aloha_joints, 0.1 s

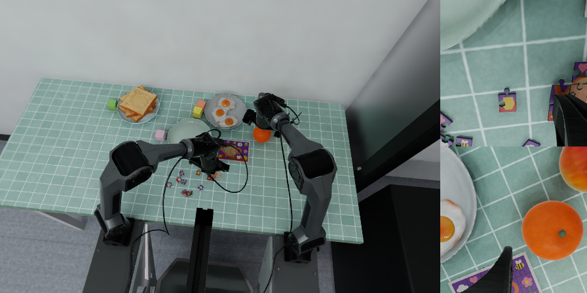R joints 24 112 -87 -13 60 53, 404 -168 101, 23 -10 -97, -40 -92 0, 99. L joints -50 112 -71 -1 52 -42, 235 21 24, 0 0 -100, -12 -99 0, 0. Camera -153 -37 979, 46 3 -89, 9 -100 2
[-0.876, 1.961, -1.241, -0.019, 0.900, -0.740, 0.00, 0.422, 1.963, -1.514, -0.234, 1.056, 0.927, 0.99]

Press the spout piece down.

[-0.875, 1.979, -1.220, -0.020, 0.854, -0.736, 0.00, 0.422, 1.963, -1.514, -0.234, 1.056, 0.927, 1.00]
